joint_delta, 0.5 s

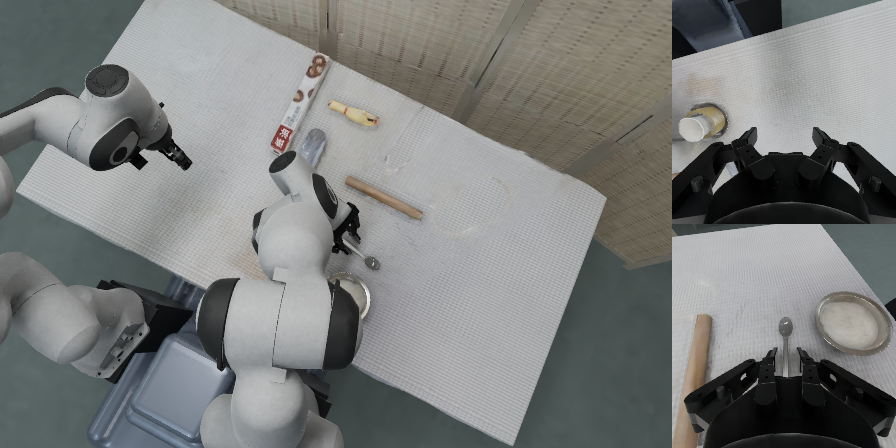R joints 12 21 7 -132 -41 124 109, 431 -198 51, -13 -58 -81, -98 21 0, 29. L joints -12 -19 13 -152 6 133 144, 400 256 212, 0 0 -100, 22 98 0, 85. Camera 199 -273 1271, 21 11 -97, 46 -89 0

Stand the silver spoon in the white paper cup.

R498530496508490527513501
